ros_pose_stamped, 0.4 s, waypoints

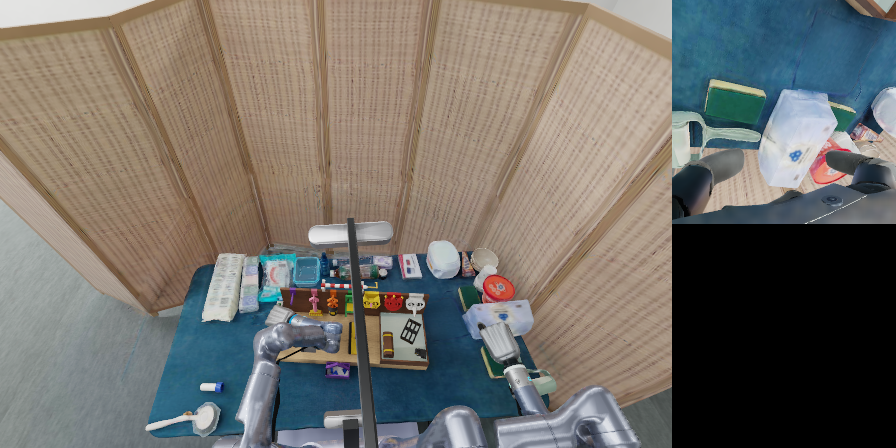R 309 -471 246, 39 -18 -90, 88 37 30, 63, tips -15 87 132, -23 144 135, -28 81 85, -45 82 78, -63 85 73. L 485 199 123, 46 -21 -86, 43 90 1, 18, tips -6 94 116, 14 116 145, 16 84 79, 34 90 74, 51 88 66. Camera -105 22 1252, 69 -2 -73, -5 -100 -2
right_pose: {position: {x: 0.3091, y: -0.4714, z: 0.2459}, orientation: {x: 0.558, y: 0.800, z: 0.037, w: 0.217}}
right_gripper: {position: 0.0634}
right_thumb: {thumb_x: -0.0153, thumb_y: 0.0875, thumb_z: 0.1315}
right_index: {index_x: -0.0228, index_y: 0.1438, index_z: 0.1348}
right_middle: {middle_x: -0.0282, middle_y: 0.0815, middle_z: 0.0853}
right_ring: {ring_x: -0.0450, ring_y: 0.0823, ring_z: 0.0776}
right_little: {little_x: -0.0631, little_y: 0.0851, little_z: 0.0725}
left_pose: {position: {x: 0.4852, y: 0.1991, z: 0.1234}, orientation: {x: 0.216, y: 0.940, z: -0.055, w: 0.257}}
left_gripper: {position: 0.0177}
left_thumb: {thumb_x: -0.0056, thumb_y: 0.0941, thumb_z: 0.1158}
left_index: {index_x: 0.0143, index_y: 0.1159, index_z: 0.1448}
left_middle: {middle_x: 0.0162, middle_y: 0.0841, middle_z: 0.0792}
left_ring: {ring_x: 0.0341, ring_y: 0.0895, ring_z: 0.0736}
left_little: {little_x: 0.0514, little_y: 0.0877, little_z: 0.0664}

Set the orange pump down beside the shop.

right_pose: {position: {x: 0.3091, y: -0.4712, z: 0.2460}, orientation: {x: 0.557, y: 0.800, z: 0.038, w: 0.217}}
right_gripper: {position: 0.0693}
right_thumb: {thumb_x: -0.0152, thumb_y: 0.0881, thumb_z: 0.1310}
right_index: {index_x: -0.0229, index_y: 0.1436, index_z: 0.1348}
right_middle: {middle_x: -0.0281, middle_y: 0.0815, middle_z: 0.0853}
left_pose: {position: {x: 0.4940, y: 0.1964, z: 0.1087}, orientation: {x: 0.217, y: 0.940, z: -0.054, w: 0.258}}
left_gripper: {position: 0.0242}
left_thumb: {thumb_x: -0.0057, thumb_y: 0.0944, thumb_z: 0.1151}
